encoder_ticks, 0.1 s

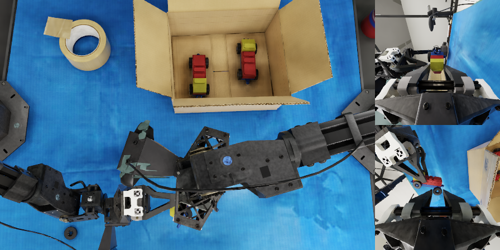R joints 16 23 -24 0 92 33, -130 -23 196, 1 -2 -100, 96 -29 2, 27. L joints -36 21 40 -43 -69 109, -166 15 143, 6 -100 0, 0 0 -100, 31. Camera -162 14 789, 21 -2 -98, 2 -100 2
2235,2314,1779,2048,3093,2425,27,1643,2289,2508,1563,1267,3285,31

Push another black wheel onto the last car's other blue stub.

2235,2310,1803,2047,3072,2426,16,1643,2289,2508,1563,1267,3285,17
